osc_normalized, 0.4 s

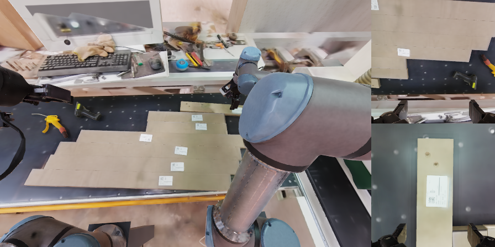R 617 -316 79, 0 0 -100, -99 14 0, 87. L 377 328 420, 47 -2 -88, 4 100 0, 88. Camera 74 -8 762, 52 -5 -85, -6 -100 2

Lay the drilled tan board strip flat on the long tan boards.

[0.009, -0.004, -0.125, 0.000, 0.000, 0.000, -0.99, 0.000, 0.000, 0.000, 0.000, 0.000, 0.000, -1.00]
